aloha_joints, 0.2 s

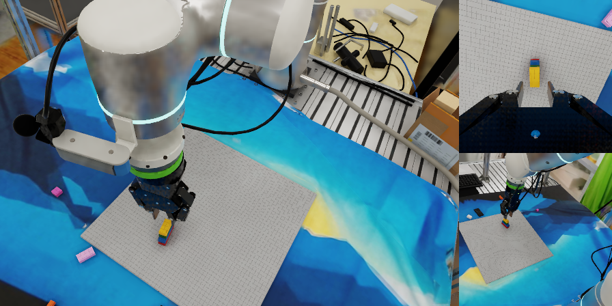R joints 9 -30 0 104 3 43 -4, 614 1 83, 0 1 -100, 18 -98 -1, 33. Camera 845 200 689, -57 -22 -79, -48 87 10
[0.153, -0.531, 0.008, 1.817, 0.048, 0.755, -0.078, 0.36]

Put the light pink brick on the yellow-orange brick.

[0.092, -0.648, -0.009, 1.649, 0.058, 0.708, 0.066, 0.36]
